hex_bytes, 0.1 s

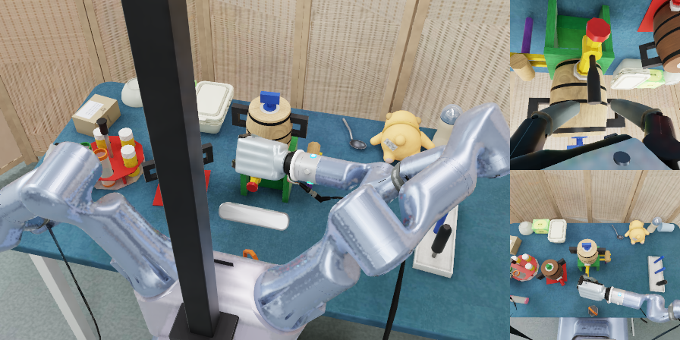R 1 800 795, -1 65 76, -100 -4 3, 30, tips 3 73 131, 5 126 139, -7 87 84, -25 86 81, -44 91 80. L -471 977 994, 70 37 61, -65 1 76, 37, tips 0 65 136, 1 125 145, 11 83 87, 29 84 82, 48 90 80. Camera 1050, 0 72 69, 100 0 0

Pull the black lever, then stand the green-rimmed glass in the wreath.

800800800800800800A278008008008008008008008008008008008008008008008137FC80B800800800CA6800800800800800800800800800800800800800800800
